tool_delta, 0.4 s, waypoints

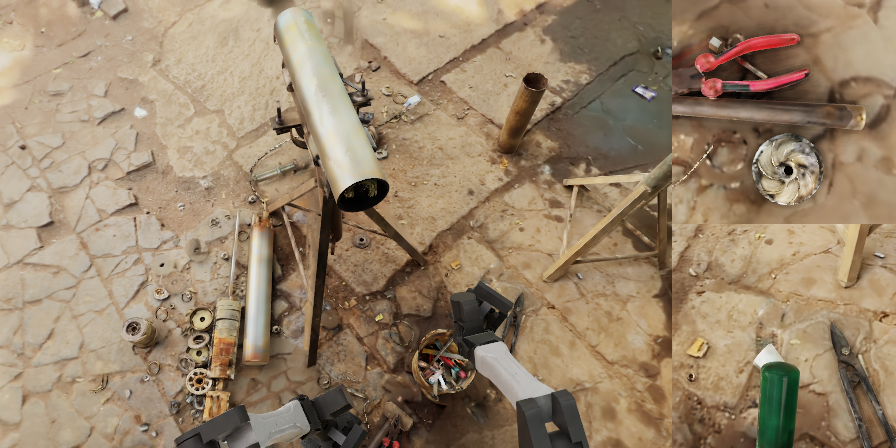R 377 1169 324, 49 64 59, 78 -2 -63, 60. L -6 1247 49, 41 87 -29, -58 0 -81, 74. Camera 1387, 1 89 46, 100 -1 0

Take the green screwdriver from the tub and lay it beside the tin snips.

R501499541497503505499 L500500500500500500499
